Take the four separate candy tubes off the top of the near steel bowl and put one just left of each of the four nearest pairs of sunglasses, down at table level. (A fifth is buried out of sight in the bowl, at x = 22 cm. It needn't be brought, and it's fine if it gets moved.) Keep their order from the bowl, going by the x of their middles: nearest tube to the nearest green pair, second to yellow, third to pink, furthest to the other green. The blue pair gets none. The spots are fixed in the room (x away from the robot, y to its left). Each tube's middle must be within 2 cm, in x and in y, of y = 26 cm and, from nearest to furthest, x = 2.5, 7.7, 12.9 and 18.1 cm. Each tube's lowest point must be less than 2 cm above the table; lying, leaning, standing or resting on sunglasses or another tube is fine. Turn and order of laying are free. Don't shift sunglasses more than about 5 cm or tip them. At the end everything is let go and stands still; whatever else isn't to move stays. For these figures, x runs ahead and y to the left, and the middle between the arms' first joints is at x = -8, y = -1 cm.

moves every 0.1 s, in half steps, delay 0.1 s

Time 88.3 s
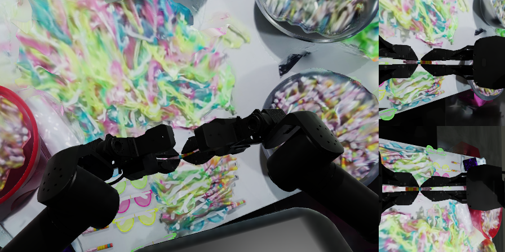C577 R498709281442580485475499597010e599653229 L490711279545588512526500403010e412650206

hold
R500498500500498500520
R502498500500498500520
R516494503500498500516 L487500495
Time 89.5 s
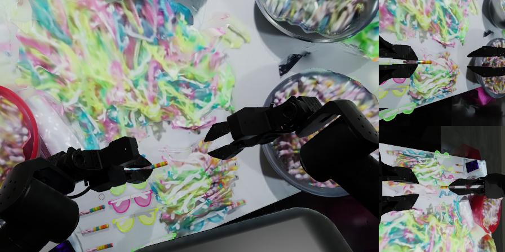C577 R514702286441580485474499597028e609647228 L470713272545588512527500404010e400641193

R506496499 L431514478500494502500
R499498496 L432516481500494502500
L430518480500494502500
L432522481500494502500
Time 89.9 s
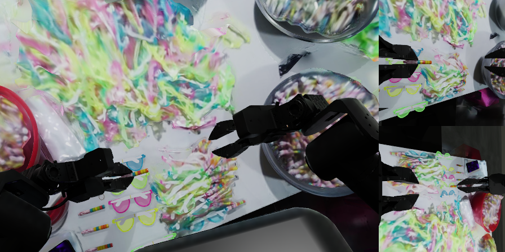C577 R515702286442580485475499597028e610647228 L458715267545588514530500405010e395633186

L432524481499494504500
L432526481499494504500
L432528483500494502500
L434532485500494502500
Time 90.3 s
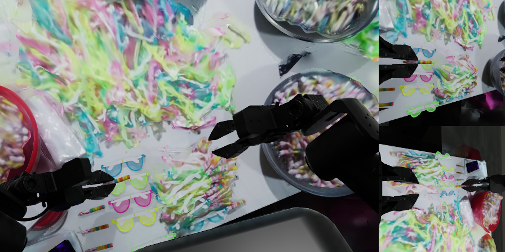C577 R515701286441580485474499597028e610647228 L446720263543589515533500406010e391627182

L434534485497494504500
L438536486498494502500
L437538488500494502500
L441542488500494502500
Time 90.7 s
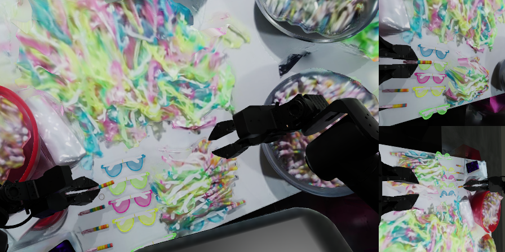C577 R515701286442580485474499597028e610647228 L436726261542589515536499407010e390625180

L451540490
L466530495
L476526497
L482524499
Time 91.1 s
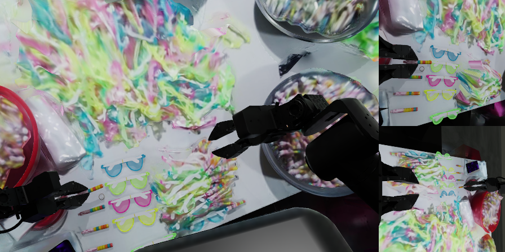C577 R515701285442580485474499597028e610647228 L427733259542589516538499407010e391626180

L484524497
L490514500
L494512501
L496514501
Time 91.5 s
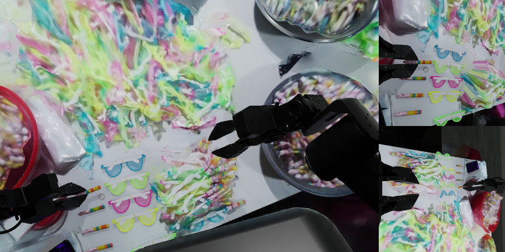C577 R515701285442580485474499597028e610647228 L425737258541590516538499407010e393628180

L496516499
L496512501
L497512504
L497512504
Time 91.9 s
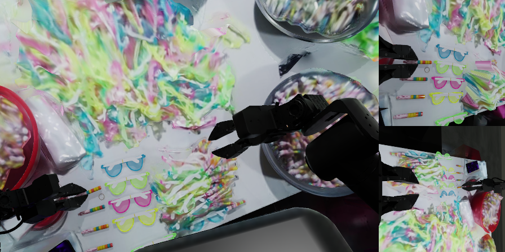C577 R515701285442580485474499597028e610647228 L425740258541590516538499407010e394630181

L500510502
L498504502
hold
hold
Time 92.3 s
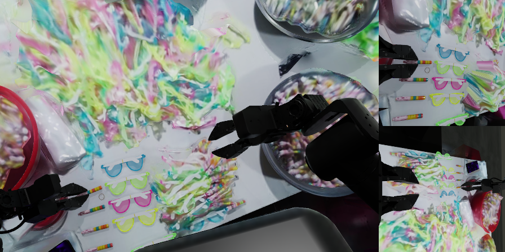C577 R515701285442580485474499597028e610647228 L425741258541590516538499407010e394631181

hold
L498500502500498502520
L498500502500498502520
L498484500502500500516
L494470501502500500506
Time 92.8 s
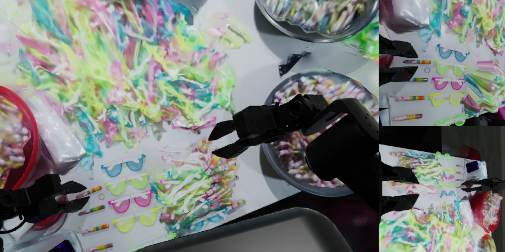C577 R515701285442580485474499597028e610647228 L425740258541590516538499408027e393630180

L494456501
L494448499
L494442499
L494442499
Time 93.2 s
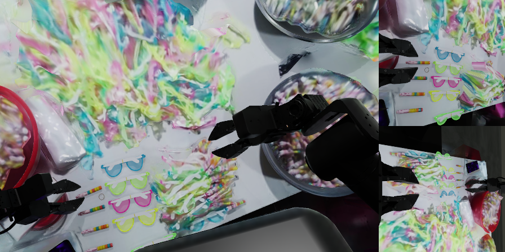C577 R515701285442580485474499597028e610647228 L424730258541590517538500408028e389622179

L494446497
L494450497
L496472497
L498492498
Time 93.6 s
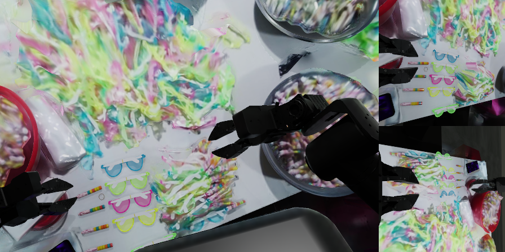C577 R515701285442580485474499597028e610647228 L422721258541590517538500408028e385613180

L503502496
hold
hold
hold
hold
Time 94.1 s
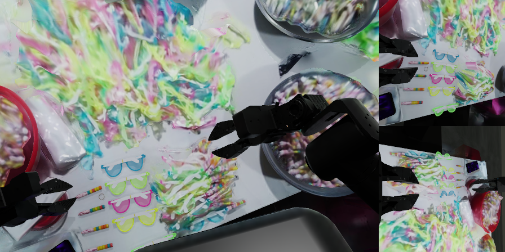C577 R515701285442580485474499597028e610647228 L423721257541590517538500408028e384612180

hold
hold
hold
hold
